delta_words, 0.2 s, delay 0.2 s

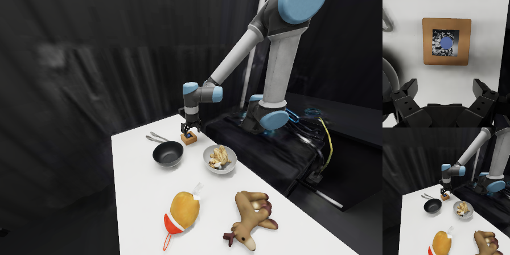R -15 428 565, -1 100 -1, 85 1 52, 85. Camera 524, -3 56 83, 100 6 0

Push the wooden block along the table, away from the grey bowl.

R right 2 down 2 near 1 tipaway 0 close 3
